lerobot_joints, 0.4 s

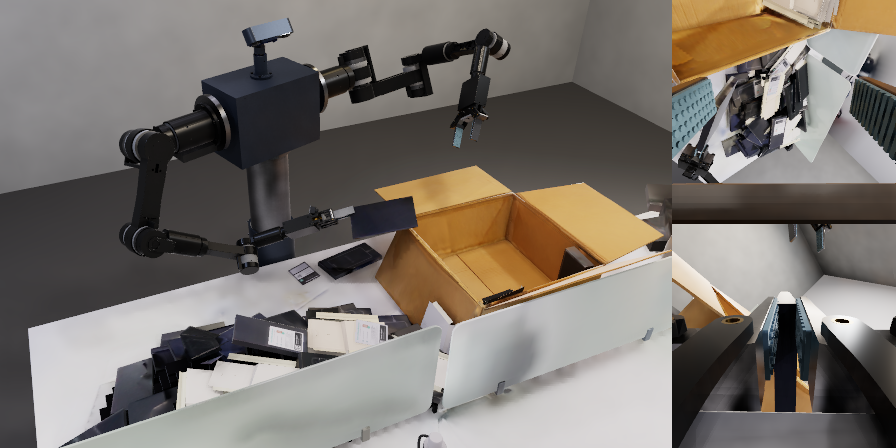R joints -73 63 -85 52 -56 -76, 304 86 263, 58 75 31, 39 -59 70, 11. L joints -23 7 -87 52 -83 105, 494 370 472, 38 -62 -68, 77 -19 61, 84. Camera 1503 -1044 1344, -61 55 -56, 67 75 0
{"right_j1.pos": -73.1, "right_j2.pos": 62.9, "right_j3.pos": -84.5, "right_j4.pos": 51.7, "right_j5.pos": -55.6, "right_j6.pos": -76.2, "right_grip.pos": 13, "left_j1.pos": -23.1, "left_j2.pos": 6.7, "left_j3.pos": -87.2, "left_j4.pos": 51.6, "left_j5.pos": -83.1, "left_j6.pos": 105.1, "left_grip.pos": 100}

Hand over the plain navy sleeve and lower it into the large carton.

{"right_j1.pos": -49.9, "right_j2.pos": 69.0, "right_j3.pos": -84.2, "right_j4.pos": 52.8, "right_j5.pos": -32.5, "right_j6.pos": -53.6, "right_grip.pos": 8, "left_j1.pos": -23.1, "left_j2.pos": 6.7, "left_j3.pos": -87.2, "left_j4.pos": 51.6, "left_j5.pos": -83.1, "left_j6.pos": 105.1, "left_grip.pos": 100}
